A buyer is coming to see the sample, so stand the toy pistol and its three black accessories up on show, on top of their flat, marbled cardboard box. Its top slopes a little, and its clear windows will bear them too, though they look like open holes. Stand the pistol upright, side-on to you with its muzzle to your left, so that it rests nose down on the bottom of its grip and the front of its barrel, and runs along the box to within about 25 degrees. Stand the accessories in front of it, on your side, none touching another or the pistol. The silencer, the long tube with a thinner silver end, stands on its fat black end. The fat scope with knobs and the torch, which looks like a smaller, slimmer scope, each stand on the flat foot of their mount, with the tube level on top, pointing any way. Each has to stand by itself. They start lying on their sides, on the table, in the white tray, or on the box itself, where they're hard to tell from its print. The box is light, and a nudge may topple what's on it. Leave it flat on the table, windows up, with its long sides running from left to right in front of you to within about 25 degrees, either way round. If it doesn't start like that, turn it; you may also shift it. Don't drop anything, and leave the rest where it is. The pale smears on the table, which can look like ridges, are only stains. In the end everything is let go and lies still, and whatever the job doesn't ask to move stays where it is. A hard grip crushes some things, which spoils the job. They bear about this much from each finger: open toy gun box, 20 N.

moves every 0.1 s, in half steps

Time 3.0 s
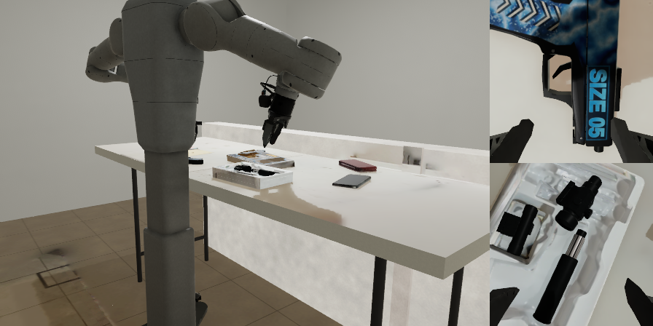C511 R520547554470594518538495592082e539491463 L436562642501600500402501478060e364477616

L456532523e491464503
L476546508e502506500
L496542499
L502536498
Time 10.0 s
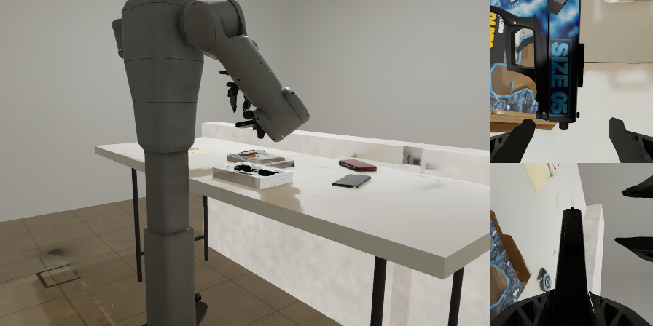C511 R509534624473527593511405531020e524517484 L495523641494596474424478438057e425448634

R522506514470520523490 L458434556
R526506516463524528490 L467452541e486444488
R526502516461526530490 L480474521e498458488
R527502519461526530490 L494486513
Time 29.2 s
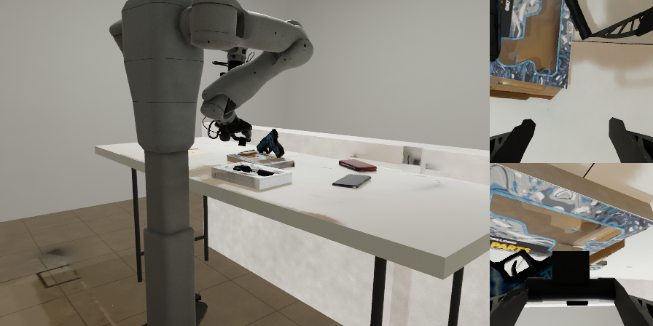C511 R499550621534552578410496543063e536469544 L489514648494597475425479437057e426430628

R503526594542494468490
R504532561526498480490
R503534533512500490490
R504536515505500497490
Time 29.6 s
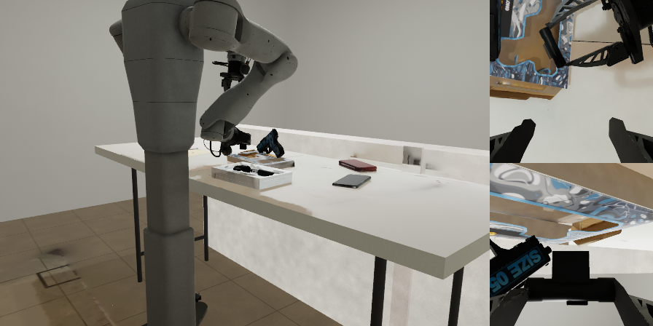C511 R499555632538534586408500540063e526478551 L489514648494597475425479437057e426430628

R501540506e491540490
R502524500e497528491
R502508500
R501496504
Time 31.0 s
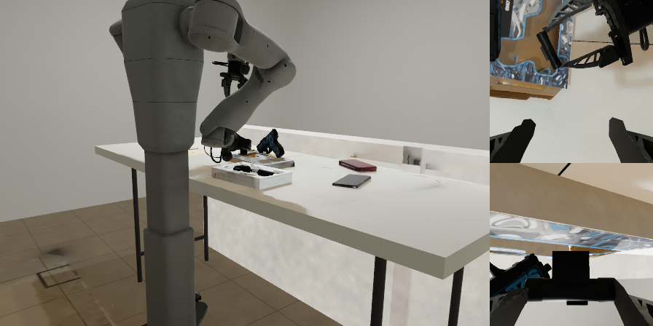C511 R499560633538533586409500541063e525483550 L489514648494597475425479437057e426430628

R496508499
R496510497
R496510497
R496508499e504514490
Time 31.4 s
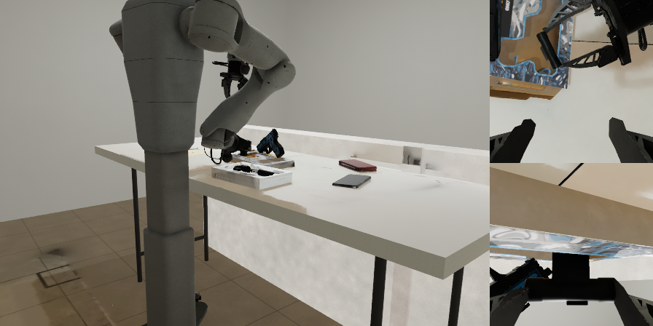C511 R500561633538533586409500541063e525484550 L489514648494597475425479437057e426430628

R496508499e504516490
R500500500
hold
hold
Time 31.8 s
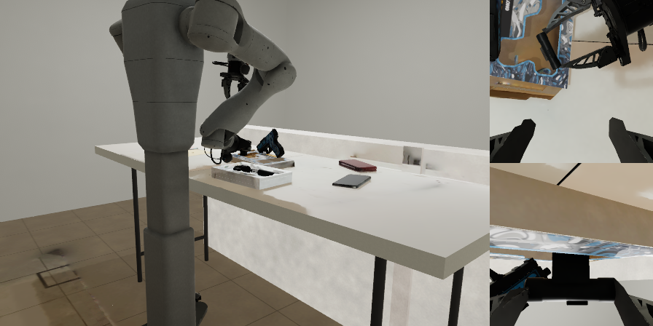C511 R499561633538533586409500541063e525486548 L489514648494597475425479437057e426430628

hold
hold
R498500500502500500516
R500500500502500500516
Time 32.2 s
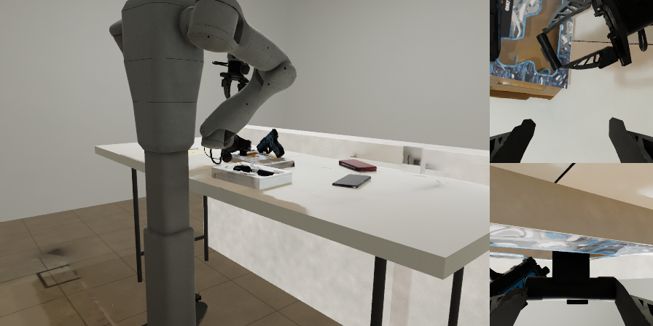C511 R499561633538533586408500540070e525486548 L489514648494597475425479437057e426430628

R500502500500500500513
hold
hold
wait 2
R491494482
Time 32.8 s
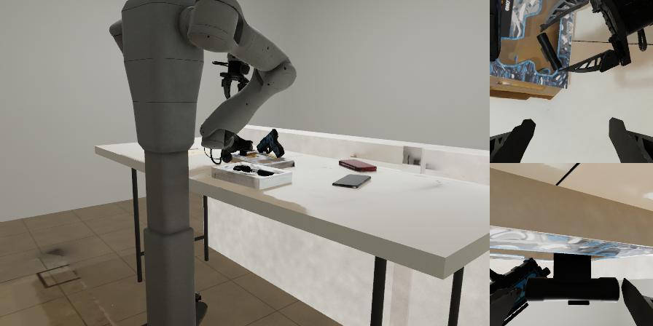C511 R499561633538533586409500541078e525485548 L489514648494597475425479437057e426430628

R484488465
R479482444
R479476432
R489488433477508518500e542486466
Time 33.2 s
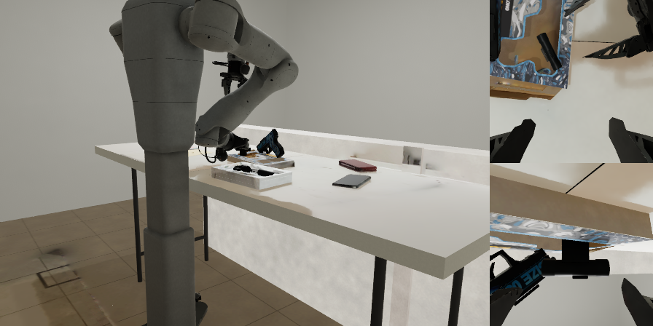C511 R496558623538533586409500541078e527484548 L489514648494597475425479437057e426430628

R502500441456514535500e563476450
R507488448455518541504
R507486444455518539504
R509486445455518539500
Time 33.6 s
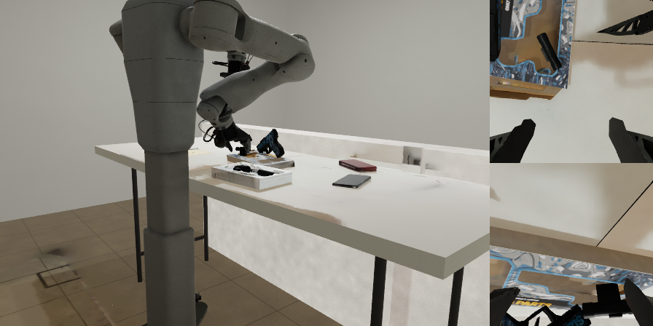C511 R497560607532575558417493555081e540478536 L489514648494597475425479437057e426430628

R511486445457518539500
R511484447457518539500
R511488445455518539500
R516488450457520537500
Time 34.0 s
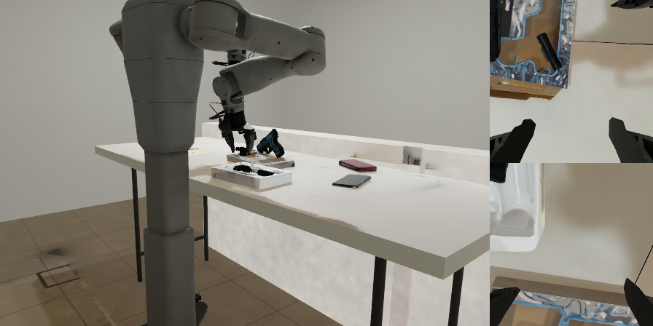C511 R498560592512597523427492568081e546475526 L489514648494597475425479437057e426430628

R519490448455522537500
R519492444453520537500e512484478
R517494444453520537500e509484485
R523494445454520535500
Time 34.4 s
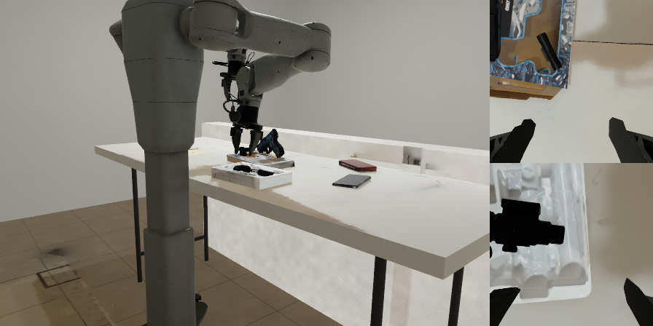C511 R499559580487599492437499578081e549473522 L489514648494597475425479437057e426430628

R521496447456520535500
R517498460465516527500
R513500470474512520500e499488508
R505500485486506510500e500482510
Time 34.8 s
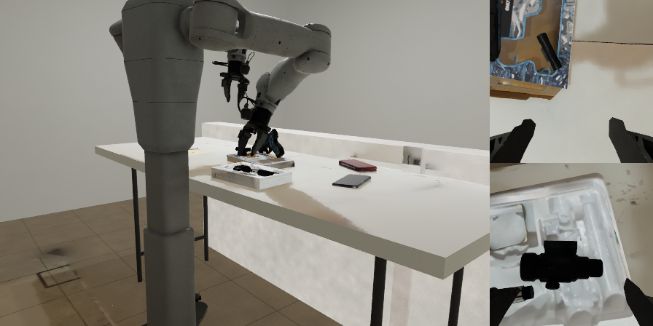C511 R502558570464587468446508583081e549474521 L489514648494597475425479437057e426430628

R512500498
hold
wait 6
R500502498
R498506498
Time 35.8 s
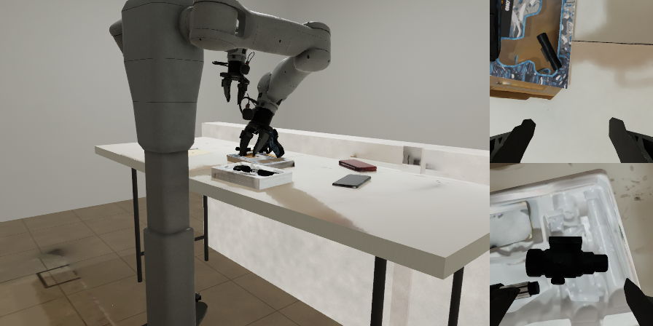C511 R503558570464587467446509584081e549472522 L489514648494597475425479437057e426430628

R499508496
R499508496e500470512
R499508494e499462516
R507506495
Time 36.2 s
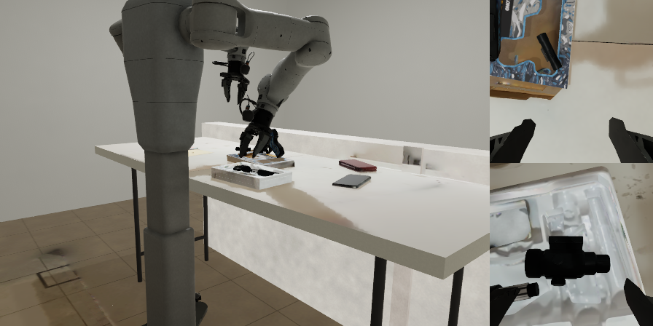C511 R503559570464587467446509584081e549468524 L489514648494597475425479437057e426430628

R499506496
R494506497
R494508497e496478512
R495508495e495474515
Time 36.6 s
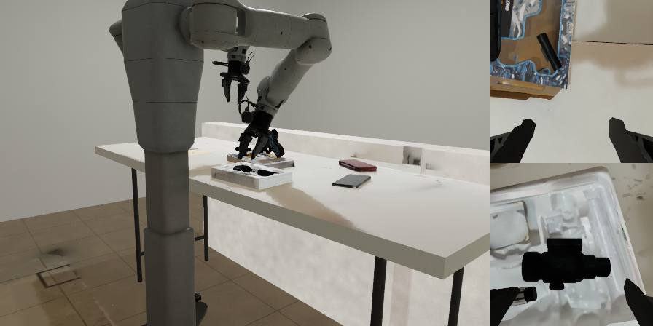C511 R502561570463587467446509584081e548467525 L489514648494597475425479437057e426430628

R501506494
R499506496
R496506497
R494508497
